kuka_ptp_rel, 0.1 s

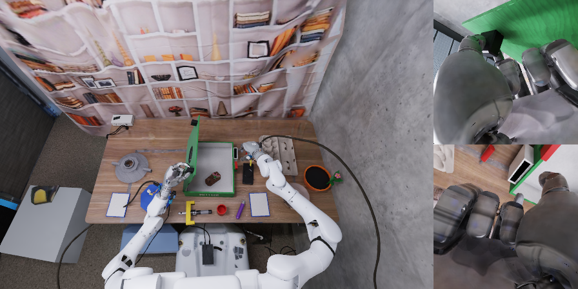R joints -16 -62 -47 -117 -16 -33 33, 619 -180 194, 6 15 -99, -99 13 -4, 34, tips -51 -141 232, -48 -182 231, -19 -137 132, 1 -142 128, 18 -151 119. L joints 54 42 34 -93 -49 -49 -11, 468 103 331, -6 -95 32, 100 -6 0, 16, tips -75 152 219, -76 177 220, -42 139 132, -21 145 131, -2 149 119. Camera 58 -13 1304, 49 -2 -87, -1 -100 1

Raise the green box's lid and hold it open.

R: GRIP(36.2)
L: PTP_REL {A1 0.06, A2 0.12, A3 -0.01, A4 -0.17, A5 0.25, A6 0.13, A7 0.23}
L: GRIP(0.0)
